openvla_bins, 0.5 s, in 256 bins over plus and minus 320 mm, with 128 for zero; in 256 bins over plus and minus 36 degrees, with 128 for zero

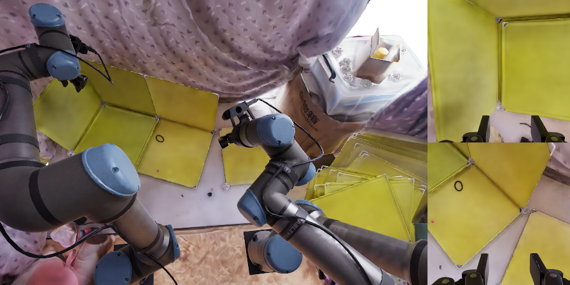R 55 -24 770, -29 0 96, 85 -47 26, 46. L -555 -220 826, -34 37 86, 91 36 20, 46. Camera 1098, 5 -42 -91

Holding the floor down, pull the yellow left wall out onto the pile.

128 128 128 128 128 128 134 90 115 136 121 167 113 134
